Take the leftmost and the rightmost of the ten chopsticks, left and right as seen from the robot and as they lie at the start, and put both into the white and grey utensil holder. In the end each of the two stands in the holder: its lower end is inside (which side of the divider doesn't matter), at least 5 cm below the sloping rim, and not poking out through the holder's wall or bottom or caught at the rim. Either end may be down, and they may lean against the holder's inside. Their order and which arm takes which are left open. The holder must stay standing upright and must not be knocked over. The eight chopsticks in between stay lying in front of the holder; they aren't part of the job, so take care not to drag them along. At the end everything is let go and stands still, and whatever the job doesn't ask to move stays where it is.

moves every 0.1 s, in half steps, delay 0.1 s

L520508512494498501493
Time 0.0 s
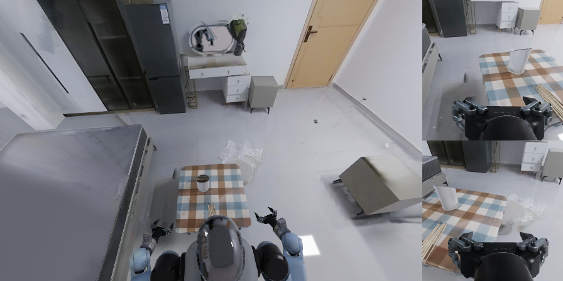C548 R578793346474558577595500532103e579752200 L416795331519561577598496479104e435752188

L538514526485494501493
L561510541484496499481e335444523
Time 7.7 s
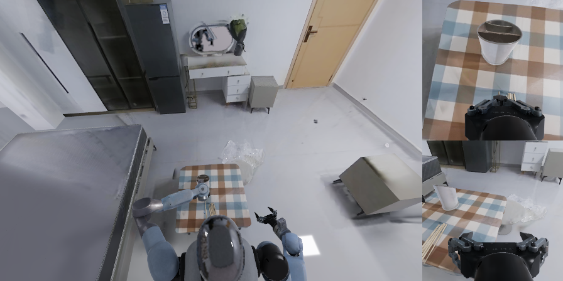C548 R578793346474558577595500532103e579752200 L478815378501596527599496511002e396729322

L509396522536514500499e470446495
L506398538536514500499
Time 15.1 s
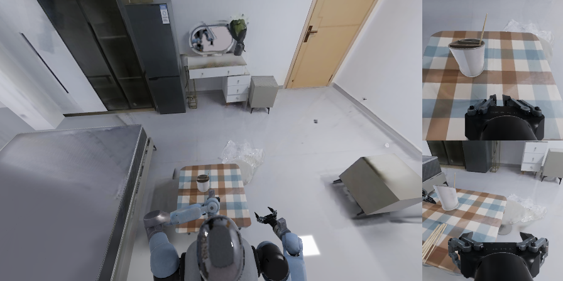C548 R578793346474558577595500532103e579752200 L499813374505587549600494500016e408756314

L497572495470486502500e524490526
L495552498479490502500e512474532
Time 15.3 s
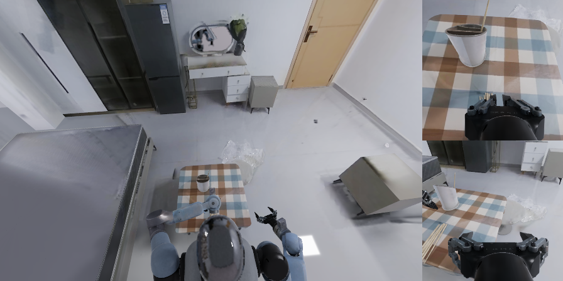C548 R578793346474558577595500532103e579752200 L499820372504592538600493506016e411757315

L492548511484492504500
L494564505477492503500
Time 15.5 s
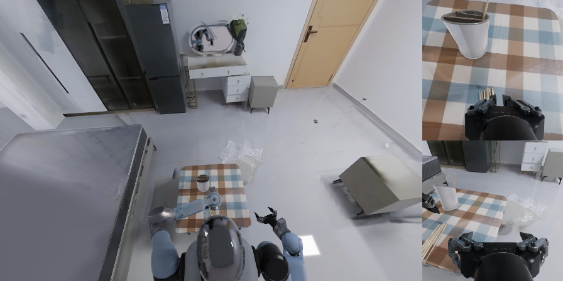C548 R578793346474558577595500532103e579752200 L499825373503595531599494510016e413755318

L493558504479492502500
L491552505480490501500e517480525
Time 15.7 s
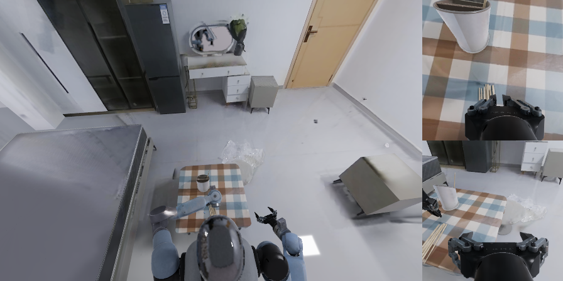C548 R578793346474558577595500532103e579752200 L499832373502597524599495512016e416755320

L494550501480492501500e518472531
L486542512485494505500
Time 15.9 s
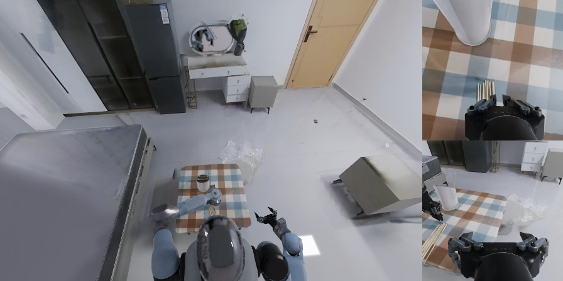C548 R578793346474558577595500532103e579752200 L500837372502599516599495516016e418754322

L490536507486494503500
L495522503492496502500
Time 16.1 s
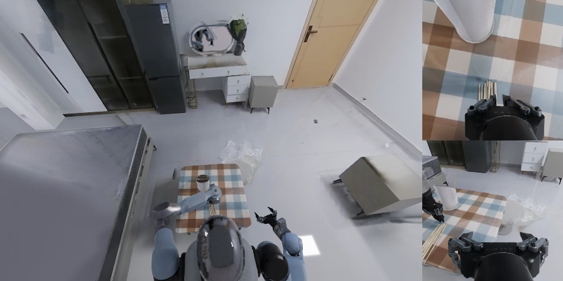C548 R578793346474558577595500532103e579752200 L499841373501599510598497518016e420753324

L495518503494496501500e506474521
L499518498494498501500e506470526
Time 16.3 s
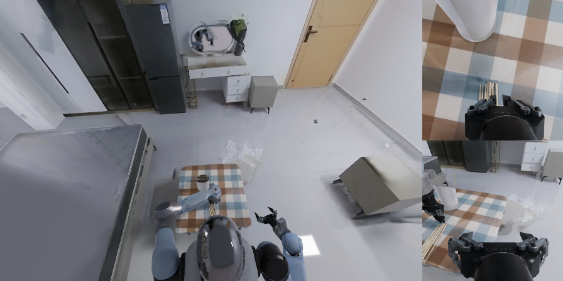C548 R578793346474558577595500532103e579752200 L499843373501600507598497520016e421752325

L488514508496498504500
L495514503495498503500
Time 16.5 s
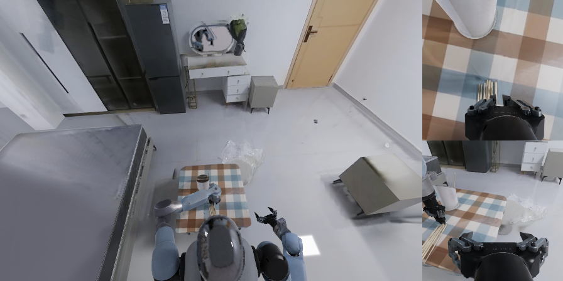C548 R578793346474558577595500532103e579752200 L499845373501600505598498520016e422750327

L496514502496498500500
L497514499496498500500e507482514
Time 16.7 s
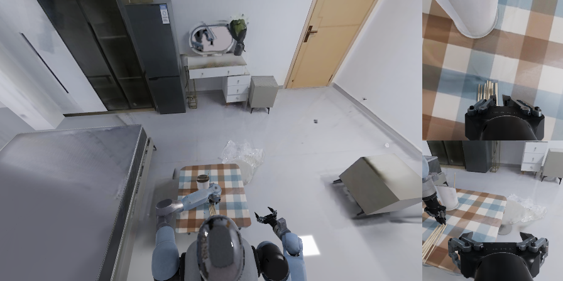C548 R578793346474558577595500532103e579752200 L499846373501600504598499521016e423749327

L495514498494500501500e508480516
L492510506497500504500
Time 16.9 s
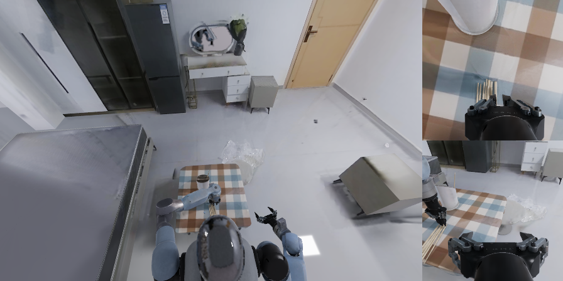C548 R578793346474558577595500532103e579752200 L499848372502600501598498522016e423748328

L494506505
L497502499
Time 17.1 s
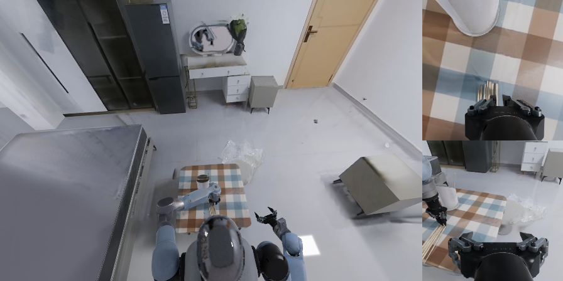C548 R578793346474558577595500532103e579752200 L499848373501600501597499522016e424747329

hold
hold
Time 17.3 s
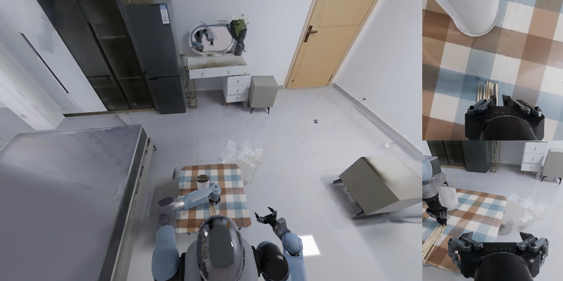C548 R578793346474558577595500532103e579752200 L499849373501600500597499522016e424747329

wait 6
L498504501
L497510499
L499518498
L501526497
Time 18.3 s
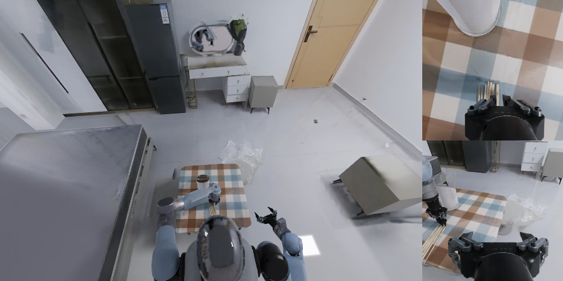C548 R578793346474558577595500532103e579752200 L498850373500600501597499522016e424748329

L501524497
L499518498
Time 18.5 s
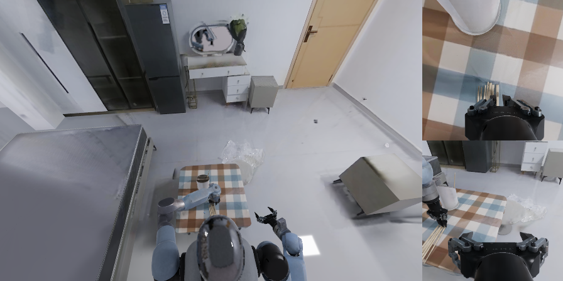C548 R578793346474558577595500532103e579752200 L498852373500600501597499523016e425748329

L499508498498500501484
L501504497498500501484
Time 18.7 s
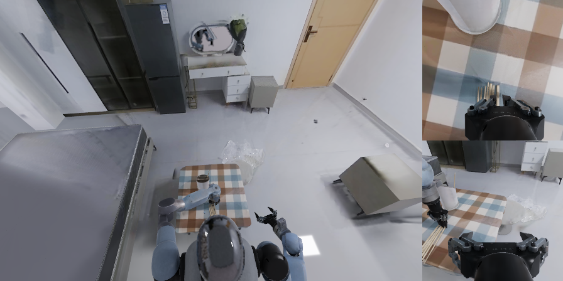C548 R578793346474558577595500532103e579752200 L498853373500600500597500523012e425749329

L504502498500502500492
hold
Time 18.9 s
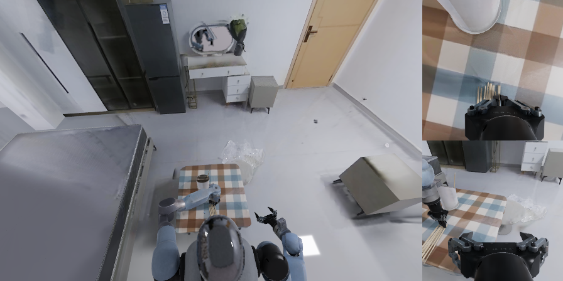C548 R578793346474558577595500532103e579752200 L498853373500600500597500523005e426749329

hold
hold
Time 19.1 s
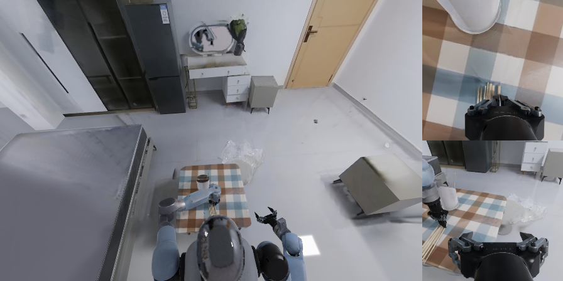C548 R578793346474558577595500532103e579752200 L498853373500600500597500522005e426749329

L504494498
L509484500
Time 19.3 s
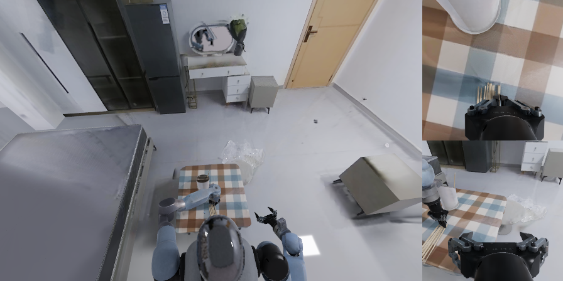C548 R578793346474558577595500532103e579752200 L498853373500600500598500522005e426749329

L509454500
L510428502
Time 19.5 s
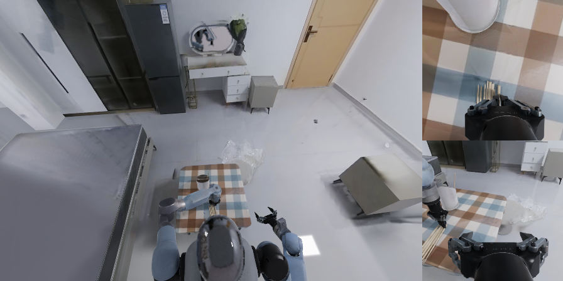C548 R578793346474558577595500532103e579752200 L499851372499600499598501522005e426748329

L507418505
L504422503
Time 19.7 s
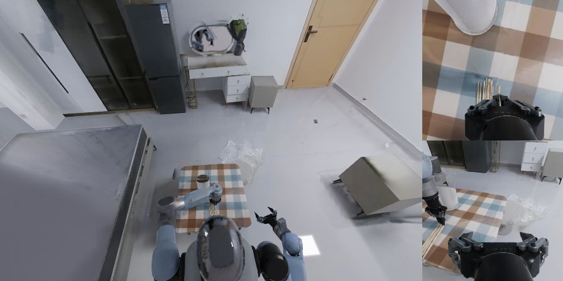C548 R578793346474558577595500532103e579752200 L500844372499600499598501521005e424746330

L502454504
L503482505
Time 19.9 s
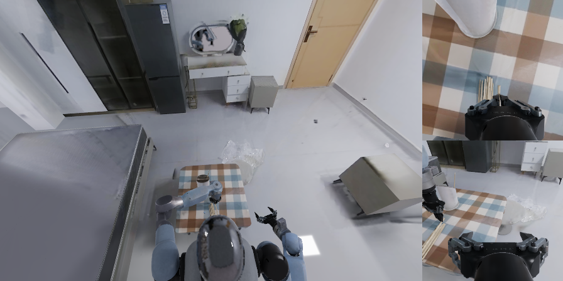C548 R578793346474558577595500532103e579752200 L500837372500600500598500521005e423744331

L498498501
hold
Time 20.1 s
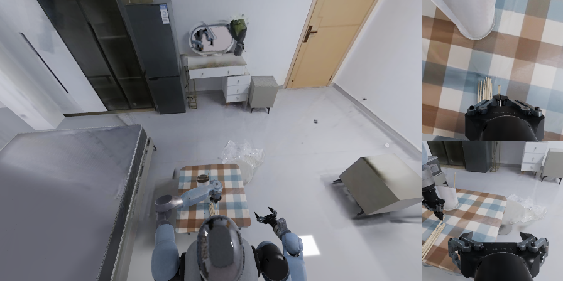C548 R578793346474558577595500532103e579752200 L501836372500600500598500521005e423743331

hold
L496498502
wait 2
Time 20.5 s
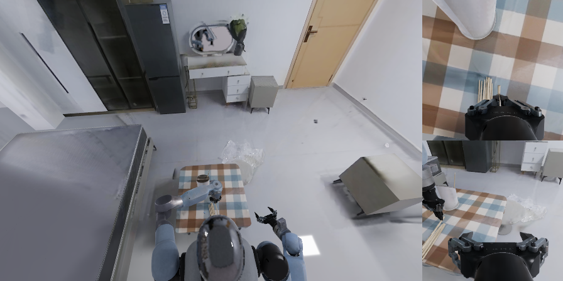C548 R578793346474558577595500532103e579752200 L500836372500600500598500521005e422743331

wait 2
L499474503510500497496
L498450505519502497496
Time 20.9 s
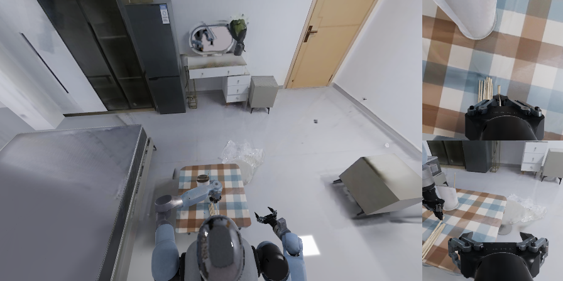C548 R578793346474558577595500532103e579752200 L500836372500600501598500522005e421743331

L503420505529506495496
L504402504535508494496
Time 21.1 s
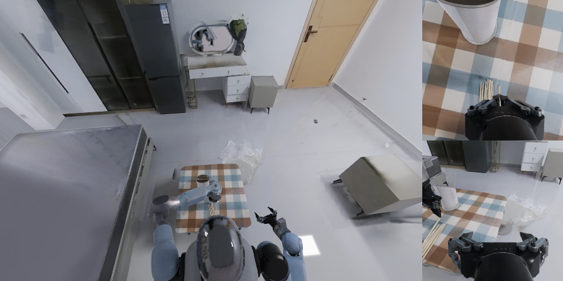C548 R578793346474558577595500532103e579752200 L499830373501600510598497522005e417741330

L504394504539510494496e447438502
L504394504539510494496e454432506
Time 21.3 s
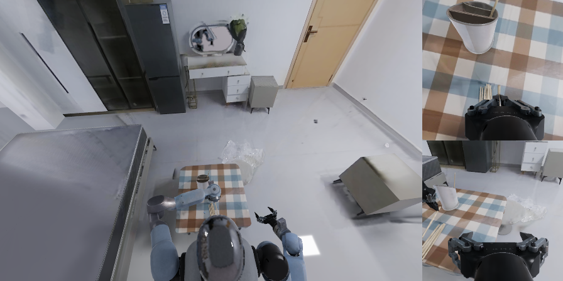C548 R578793346474558577595500532103e579752200 L499819375503597523598492519005e412737329

L496396513538512496496
L492402520538512494496
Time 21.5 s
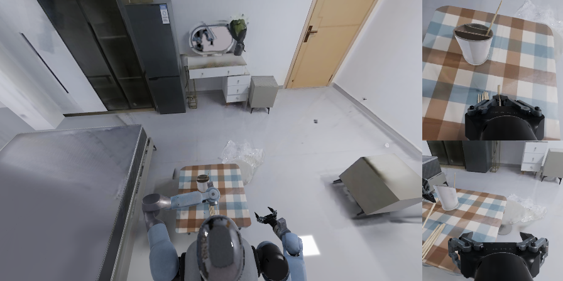C548 R578793346474558577595500532103e579752200 L499808376506593537598488515005e407730330

L486406534538510494496
L479408542538508494496
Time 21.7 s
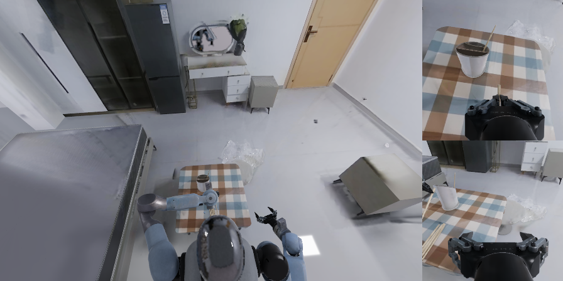C548 R578793346474558577595500532103e579752200 L497798380509586549598484509005e402726328

L471414557538508494496e450454476
L464420567536508495496e449460470
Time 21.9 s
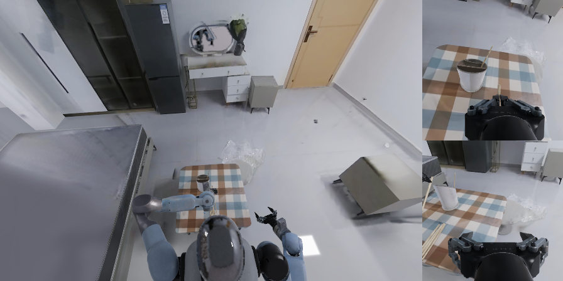C548 R578793346474558577595500532103e579752200 L495789385513578561598481504005e397723325

L456428578534506496496
L456436578531506495496
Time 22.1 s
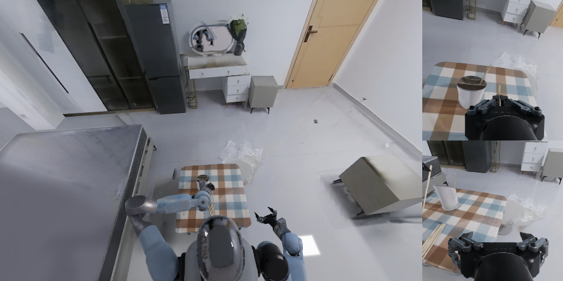C548 R578793346474558577595500532103e579752200 L491780393516569570598479499005e392719322

L452440582530504498496
L449440586530504498496
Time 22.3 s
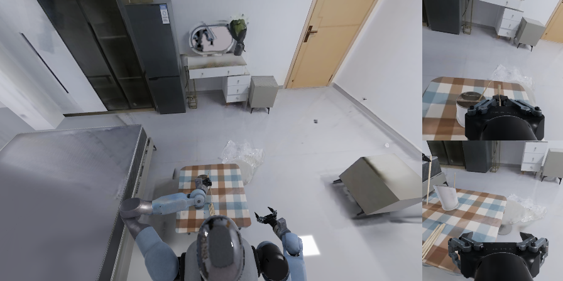C548 R578793346474558577595500532103e579752200 L487773401519560578597477494005e387717318

L449442586532504497496e468510458
L444446584532504497496e470520459
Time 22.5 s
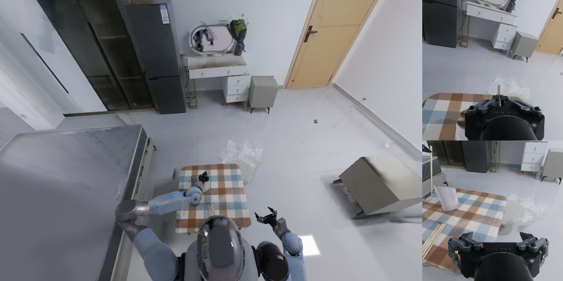C548 R578793346474558577595500532103e579752200 L483766410521550584597477489005e384716314

L444470566531504495496
L438484554531504495496
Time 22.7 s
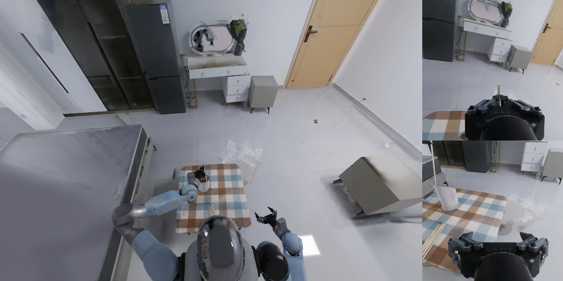C548 R578793346474558577595500532103e579752200 L478759419524538589596477484005e380718310

L456506529519502497496
L454520514521502498496
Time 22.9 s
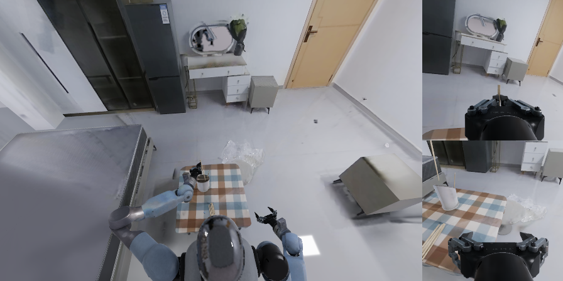C548 R578793346474558577595500532103e579752200 L472757423526528593595477480005e378719306

L451524509532506497496
L436562506528502497496
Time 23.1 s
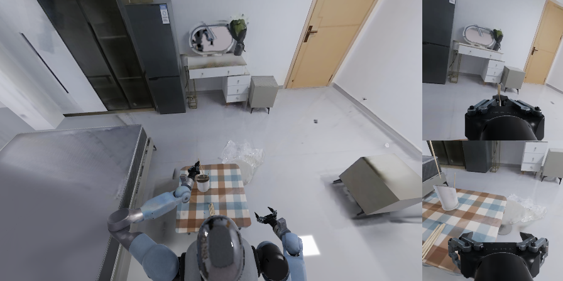C548 R578793346474558577595500532103e579752200 L469756425529516594594478475005e377721303

L445576503523504497496e501556470
L464562500515502499496e504550478
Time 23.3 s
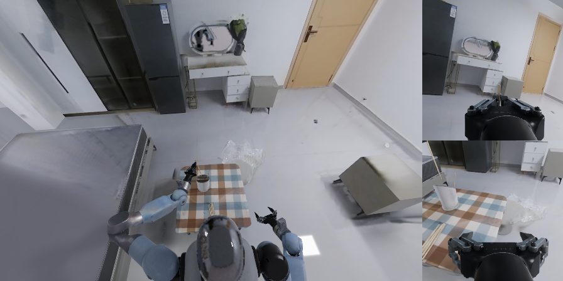C548 R578793346474558577595500532103e579752200 L463761425531505595594480471005e376725300

L478566505
L501568506
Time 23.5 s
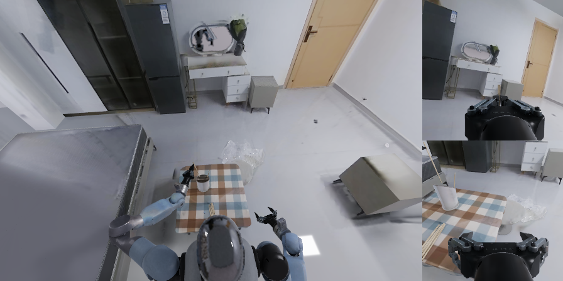C548 R578793346474558577595500532103e579752200 L459768426530501595594481470005e376730298

L504578503
L503582501e522558491
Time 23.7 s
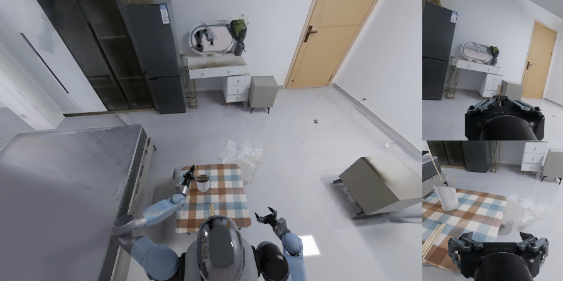C548 R578793346474558577595500532103e579752200 L459773426530500595593480470005e378733299

L504582503e526566485
L499580503
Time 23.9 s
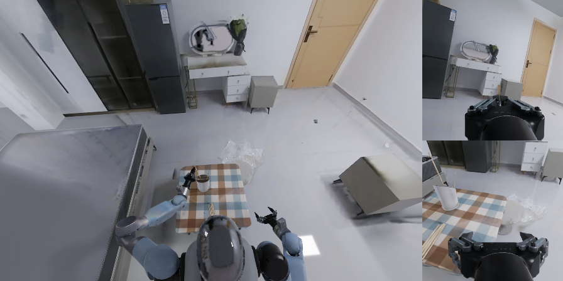C548 R578793346474558577595500532103e579752200 L460781427531500595593481470005e381738299

L498548501
L501538502
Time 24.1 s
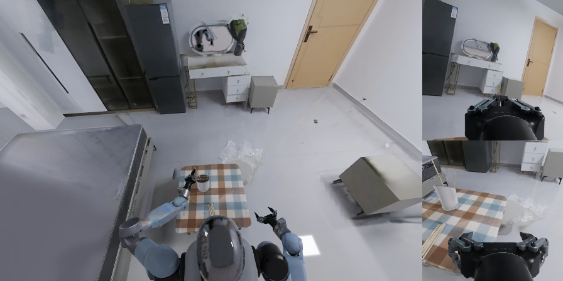C548 R578793346474558577595500532103e579752200 L460788427530501595594481471005e383743298

L504538500e517538485
L504542498e519544479
